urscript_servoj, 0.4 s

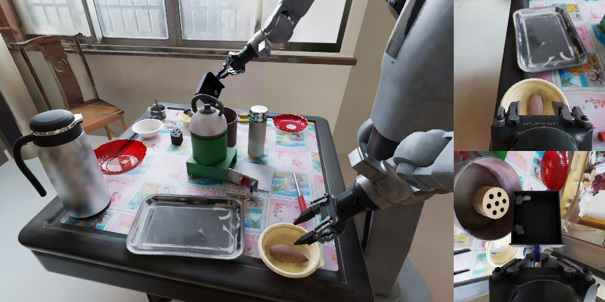R joints 67 55 -143 113 41 -22 17, 591 -307 260, 78 3 -62, 59 26 76, 9. L joints 143 9 -34 -142 -82 -20 -57, 266 273 106, 62 0 -79, 0 -100 0, 56. Camera 352 675 599, 16 -81 -57, -98 -20 0
servoj([1.1705, 0.9681, -2.4954, 1.9708, 0.7154, -0.3866, 0.3042]) # right
rq_move(233) # right
servoj([2.4910, 0.1583, -0.5937, -2.4805, -1.4302, -0.3412, -0.9971]) # left
rq_move(115) # left

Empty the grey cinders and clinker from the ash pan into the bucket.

servoj([0.8485, 0.7986, -2.5870, 1.9264, 0.2783, -0.6119, 0.9967]) # right
rq_move(255) # right
